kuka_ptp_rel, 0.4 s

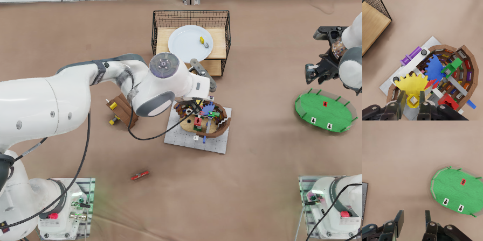R joints 24 -32 -7 -149 -3 120 21, 361 -408 281, 1 -1 -100, 0 -100 1, 34. L joints -62 6 4 -126 -2 148 -1, 319 11 207, 14 -21 -97, -83 -56 0, 21. Camera -41 28 1065, 32 2 -95, -1 -100 -3

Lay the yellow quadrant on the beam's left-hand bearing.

R: GRIP(34.4)
L: PTP_REL {A1 0.41, A2 0.01, A3 -0.41, A4 -0.04, A5 0.07, A6 0.00, A7 -0.04}
L: GRIP(0.2)
